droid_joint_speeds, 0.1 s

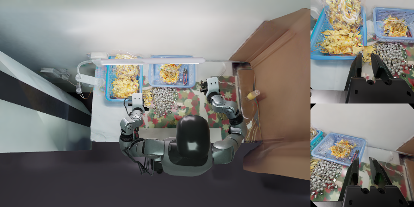R joints -49 -41 8 -25 91 64 -49, 353 -93 183, 82 26 -51, 30 -95 -1, 22. L joints -7 40 37 -41 -100 80 52, 250 236 118, 76 3 -65, 6 -100 3, 19. Camera 2 133 1129, 22 2 -98, 8 -100 0

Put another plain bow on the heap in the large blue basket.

[0.00, 0.00, 0.00, 0.00, 0.00, 0.00, 0.00, 0.74, -0.72, -0.42, -0.52, 0.89, 0.92, -0.45, 0.42, 0.85]
